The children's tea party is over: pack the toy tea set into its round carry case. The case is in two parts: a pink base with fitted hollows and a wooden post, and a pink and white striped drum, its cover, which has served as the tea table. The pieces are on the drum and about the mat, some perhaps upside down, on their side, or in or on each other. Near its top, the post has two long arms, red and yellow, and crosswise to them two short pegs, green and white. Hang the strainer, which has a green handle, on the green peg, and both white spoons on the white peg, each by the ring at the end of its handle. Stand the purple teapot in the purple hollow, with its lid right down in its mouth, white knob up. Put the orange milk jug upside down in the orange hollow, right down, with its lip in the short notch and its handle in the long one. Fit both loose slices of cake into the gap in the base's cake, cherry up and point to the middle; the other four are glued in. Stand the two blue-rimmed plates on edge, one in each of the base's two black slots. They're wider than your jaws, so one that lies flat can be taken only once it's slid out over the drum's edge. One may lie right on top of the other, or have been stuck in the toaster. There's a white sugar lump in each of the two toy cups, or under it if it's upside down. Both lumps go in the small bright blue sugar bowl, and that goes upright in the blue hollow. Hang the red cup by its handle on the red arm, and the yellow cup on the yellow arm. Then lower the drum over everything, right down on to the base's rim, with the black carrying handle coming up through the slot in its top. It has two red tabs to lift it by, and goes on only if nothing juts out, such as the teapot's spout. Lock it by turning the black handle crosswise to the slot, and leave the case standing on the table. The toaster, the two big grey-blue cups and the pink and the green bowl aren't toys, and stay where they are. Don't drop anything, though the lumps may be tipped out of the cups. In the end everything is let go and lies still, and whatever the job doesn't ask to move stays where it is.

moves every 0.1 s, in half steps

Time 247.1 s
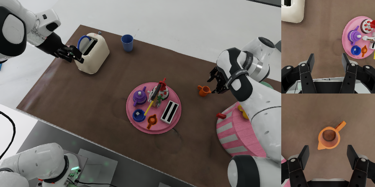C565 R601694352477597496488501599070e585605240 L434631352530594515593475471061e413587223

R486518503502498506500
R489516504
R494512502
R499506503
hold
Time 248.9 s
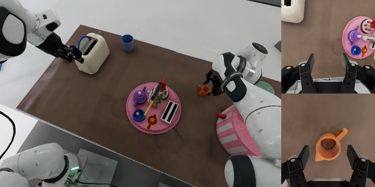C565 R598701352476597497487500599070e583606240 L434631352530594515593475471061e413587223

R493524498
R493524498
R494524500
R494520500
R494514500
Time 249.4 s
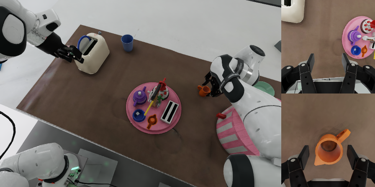C565 R598704351476597497487500599070e583607241 L434631352530594515593475471061e413587223

R494510500
R494508500
R494508502
R496508501
R496506501
R500504500
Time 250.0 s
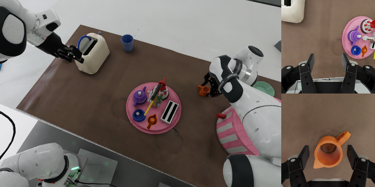C565 R597705351476597497487500599070e583607241 L434631352530594515593475471061e413587223

hold
hold
hold
hold
hold
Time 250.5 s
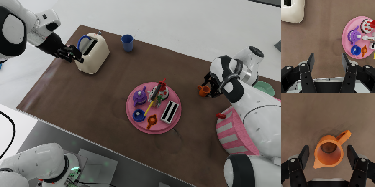C565 R597705351475597497487500599071e583607241 L434631352530594515593475471061e413587223

hold
R498498501500500500460
R498498501500500500460
R500498500500500500460
R500498500500500500460
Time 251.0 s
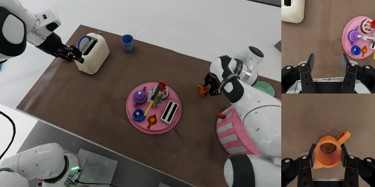C565 R597705351475597497487500599047e583607241 L434631352530594515593475471061e413587223

R500498500500500500460
R500498500500500500460
R500498500500500500460
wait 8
R500480500 L510500498500504496500
R500460500 L520498496502508493500
R482436492502498510490 L541498495501518487500
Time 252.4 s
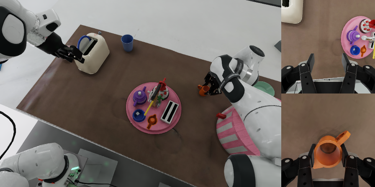C565 R597703352475597498487499599047e584606240 L435630352532594515591474469061e413587223

R466420479504496520490 L556498491500524483500
R459422473503496525490 L562500488499524481500
R452424465505494530490 L568500488498528479500
R445428459505494535490 L574500490497530475500
R441436454506492536490 L572500493497530475500
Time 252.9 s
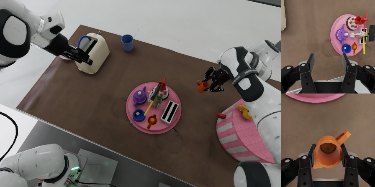C565 R589688350460591501485492599047e586601235 L446630349544589512583465455061e411587223

R438434451506492538490 L576500496494532474500
R437432450508492538490 L579500499493534472500
R440436451508492536490 L575502500494534474500
R439434449508492536490 L577500500493534472510
R437432450508492538490 L580498501493534472510
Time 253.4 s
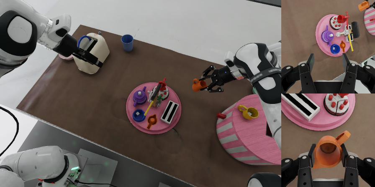C565 R578675345439580504482482597047e588595229 L458630346558582503567455441066e407585226

R442438452508494536490 L575498500492532475509
R442438452508494538490 L578496501492534475500
R440436453506492538490 L580494501494536474500
R444440456506492536490 L576492502492534475500
R444438456508492536490 L576492502492536475500
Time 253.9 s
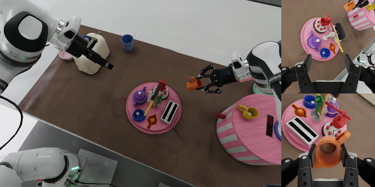C565 R567662340422563504483472594047e589591223 L471630344568573492548447430071e403582232

R442434456508494538490 L578490501492536473500
R445438457508494536490 L574490503492534475500
R444436456508494536490 L576492502492536475500
R443434454508494536490 L580492501492536475500
R446436455508494536490 L578492501492536475500
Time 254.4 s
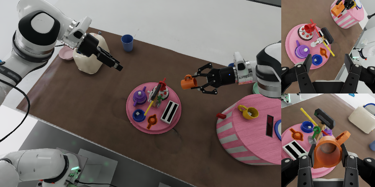C565 R557650335410543504485462591047e590589219 L482629342575563478526442423071e401580241

R444434456508494536490 L581494503492536475500
R443432454508494538490 L581494503492536475500
R444434456508494536490 L581496503492534475500
R440438457507494534490 L587496502492536475500
R434440459505494535490 L593496502493538472500
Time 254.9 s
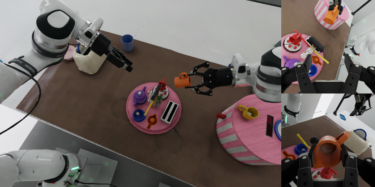C565 R546637329402522501490454588047e589587216 L494628340577552464503440420071e400580253

R440450463505496528490 L585496503493536477500
R441472471501498519490 L591498503494538474500
R444490479500500511490 L593498502493540472500
R457498483 L581498503493534477500
R471502488 L575504499493526481500
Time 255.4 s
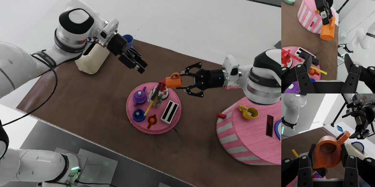C565 R536632326401512498492451587047e588586214 L508628338575542449479442421071e402581267

R484502493 L565508496492520486500
R491502495 L558508490494516490500
R494500496 L554508489494514491500
R494502496 L547508494495510493500
R494502496 L542508498493506494500
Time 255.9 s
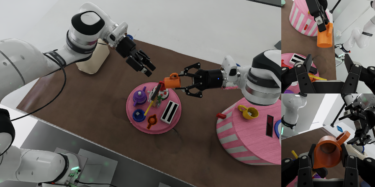C565 R535632326401512498493451587047e587586214 L515628334573538443471443424071e403582272

R494502496 L539510502494504496500
R496500495 L537512502495504498500
R499500496 L537514501495504498500
L536516499495504498500
L535514501495502498500
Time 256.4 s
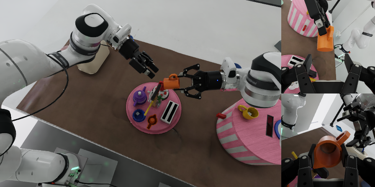C565 R534632325401512500494452587047e587585212 L518629333573537443470443424071e404582273

L529514503495502498500
L526512507495502498500
L523512508495502498500
L523512508495502498500
L523512508495502498500
L522512506495502498500
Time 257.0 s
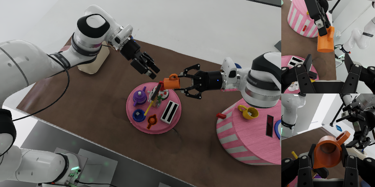C565 R535632325401512500494452587047e587585212 L519630332573537443470442424071e404583273

L520510507495502498500
L514504507
L507498508
L502494506
L497494503
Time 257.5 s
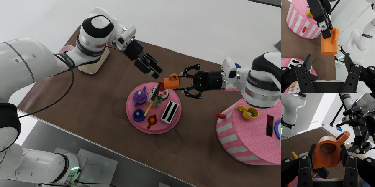C565 R535632325401512500494452587047e587585212 L522631334573535441468441426071e405584277

L495496498
L494498496
L494500496
L493500494
L502502488
L509504484
L522510474
L531514470
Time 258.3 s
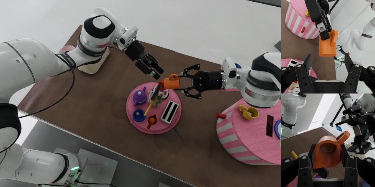C565 R535633325401512500494452587047e587585212 L523631332572535440467442426071e406584277

L529516476
L528518478
L525516482
L524516484
L522516485
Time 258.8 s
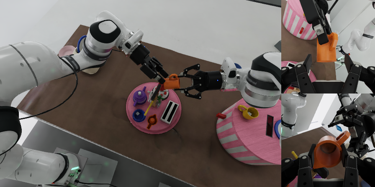C565 R535633325401512500494452587047e587585212 L528633328572535440467442426071e407584276

L518514486
L516516487
L516516487
L515518488
L512514491
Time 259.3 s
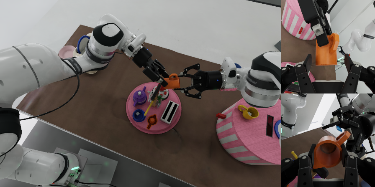C565 R535633325401512500494452587047e587585213 L530634326572535440467441426071e407584276

L509512494
L505510496
L506508498
L506508498
L503506497
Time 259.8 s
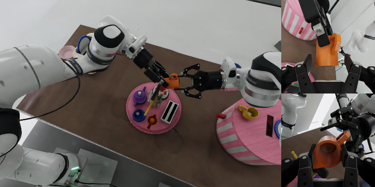C565 R535633325401512499494452587047e587585213 L531635325572535441468441426071e407584276

L499504498
hold
L494500502
L494498502
L496498500
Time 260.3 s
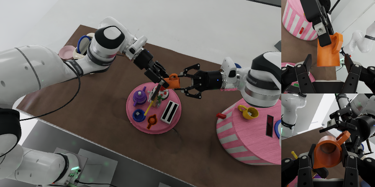C565 R535633325401512499494452587047e587585213 L531636326573535441469441426071e407584276

L497498499
L497498497
L499498496500500500460
L499498496500500500460
L499500498500500500460
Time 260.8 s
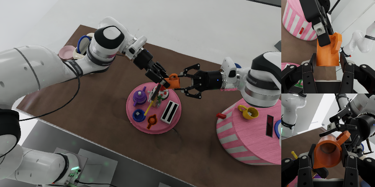C565 R535632325401512499494452587047e587585213 L531635325573535441469441425050e407584275

L497500499500500500460
L499500498500502500460
L499500498500502500460
L499500498500502500460
hold
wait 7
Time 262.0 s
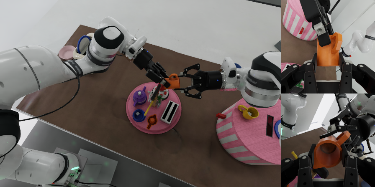C565 R535632325401511499494452587047e587585213 L531635325573535442469441425046e407584275

R500500500499502498530
R501500502499502498530
R501500502499502498530
R500500500499500498521
R497500499500500500508 L501502508
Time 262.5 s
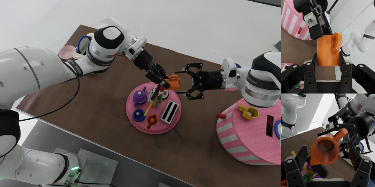C565 R535632325401512500494452587076e587585213 L531635324572535440467441426046e407584275

L501502508
L501502508
L501502508
L501502508
L503502507
L502502506
L503502503
R503500497497504499500 L486508503
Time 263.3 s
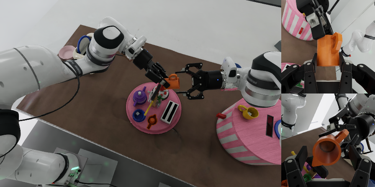C565 R535632325401512500494452587076e587585212 L531635325573535441468442426046e407584275

R510500494493508498500 L469516504503500501490
R525498488483518496500 L477524490516510507490
R541496479474528495500 L486534475528518511490
R556494467470536495500 L501532459536526514490
R564490460466540496500 L518526452542528514490
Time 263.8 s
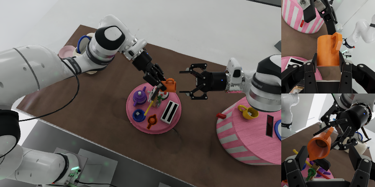C565 R540633326402516510504464593076e586583207 L528641324566546440465449422046e407584275

R566490455466542496500 L528524450544530515490
R565492453464542497500 L530526451546530514490
R563494454464542497500 L530526456546530514490
R561496452464542497500 L529528459546530514490
R561500452464540495500 L530528460544532513490
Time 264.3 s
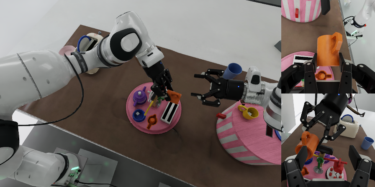C565 R552631322408524532529485595076e585578190 L533646315549570447454469417046e410584272

R561502452463540493500 L530530460544532513490
R561504452463538493500 L530532462542532514490
R561504452464538491500 L533532463542530514490
R559504453464538491500 L532536466540530514490
R557506454464538491500 L530536467541530516490
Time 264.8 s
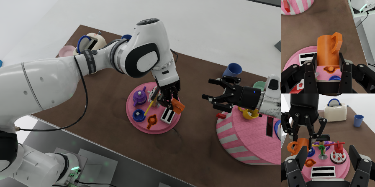C565 R564630318420536547552506585076e582577176 L536651308532587463440488421046e413584270

R555506455464538491500 L526540468539528517490
R555506455464538491500 L522540470538528515490
R556506456462538491500 L517544472538528515490
R556506456462538491500 L511546472541528516490
R557508458464538491500 L505550474541528516490
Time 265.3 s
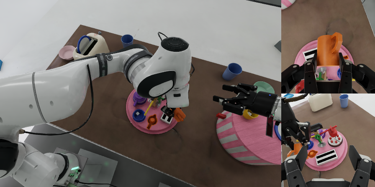C565 R575630313434551555572522566076e577578166 L539658303517597484426502433046e416584268

R557508460464538491500 L500554472541528516490
R557508460464540491500 L494556474541526516490
R557508460462540491500 L489556477543526515490
R560508461461540489500 L482554481543526515490
R560506461463538489500 L476552484543528517490
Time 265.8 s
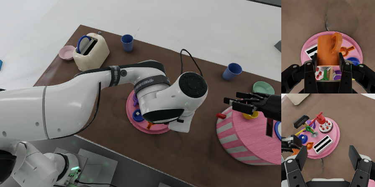C565 R585630308451567555587532538076e572579161 L538667300506599510414510449046e418584266

R561502465464538491500 L468548491543528517490
R562498467462538491500 L462544496545528517490
R561498465460538492500 L455538501545526517490
R563496464460536492500 L448534503547526516490
R564496466460536492500 L440530506549526515490
